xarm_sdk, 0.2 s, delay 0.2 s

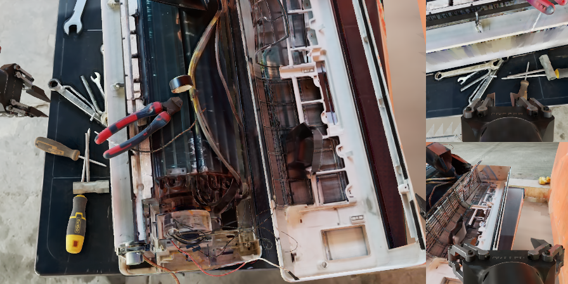R 304 -338 221, 80 22 -56, 27 -96 0, 102. L 495 367 117, 2 -39 -92, -99 9 -6, 30. Camera 92 46 1063, 33 0 -94, -1 -100 0
right.set_servo_cartesian([304.3, -338.4, 220.5, -179.7, -55.7, 15.2])
right.set_gripper_position(850)
left.set_servo_cartesian([495.5, 366.8, 116.6, -176.1, -22.8, -96.5])
left.set_gripper_position(250)

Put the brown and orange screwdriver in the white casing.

left.set_servo_cartesian([452.2, 380.9, 63.6, -179.9, -13.0, -109.6])
left.set_gripper_position(381)
